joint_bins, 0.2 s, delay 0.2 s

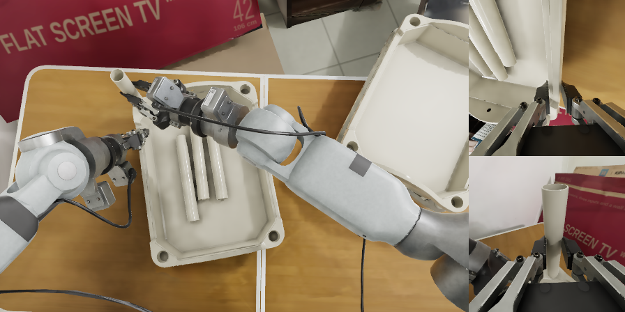R joints -19 86 -38 68 38 -13 -10, 537 328 187, 38 86 -34, 91 -41 0, 24. L joints 24 -20 38 -97 63 -23 27, 486 328 59, 47 -19 -86, -19 93 -31, 16. Camera 284 118 841, 20 0 -98, 4 -100 0

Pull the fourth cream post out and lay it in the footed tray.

134 126 119 129 138 130 133 0 132 128 130 129 131 132 124 0
